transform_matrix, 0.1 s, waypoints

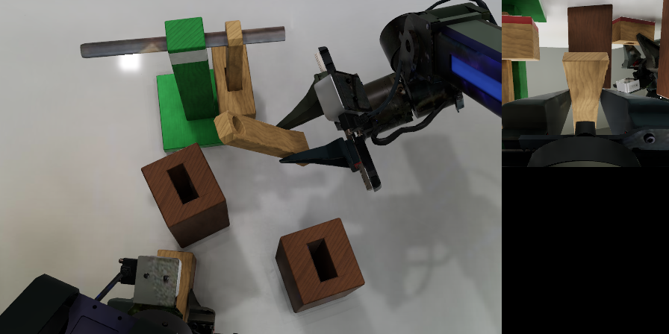R 435 -67 130, -13 96 -26, -99 -13 1, 31. L 299 94 41, 61 -17 -77, 27 96 1, 44. Camera 216 11 802, 28 -5 -96, -18 -98 0
right matrix: 0.027 -0.991 -0.128 0.435 -0.263 -0.130 0.956 -0.067 -0.964 0.008 -0.264 0.130; gripper: 0.031
left matrix: -0.739 0.275 0.615 0.299 0.215 0.961 -0.171 0.094 -0.638 0.005 -0.770 0.041; gripper: 0.044

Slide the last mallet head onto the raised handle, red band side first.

right matrix: 0.026 -0.991 -0.128 0.434 -0.263 -0.130 0.956 -0.067 -0.964 0.009 -0.264 0.129; gripper: 0.000
left matrix: -0.738 0.274 0.617 0.299 0.214 0.962 -0.171 0.094 -0.640 0.006 -0.768 0.041; gripper: 0.000
